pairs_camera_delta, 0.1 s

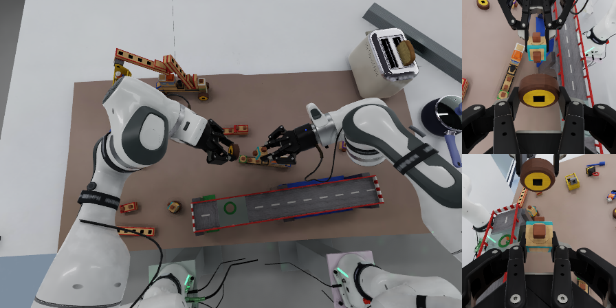R 103 -1 682, -88 36 32, -14 -83 55, 32. L 0 -9 641, 67 34 67, 12 83 -54, 51. Camera 934, 1 -23 -97

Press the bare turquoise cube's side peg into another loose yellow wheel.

R: position x=-1 y=-2 z=-1 rotation rx=-0.1 ry=-0.1 rz=+0.0 grip=-32 | L: grip=-40
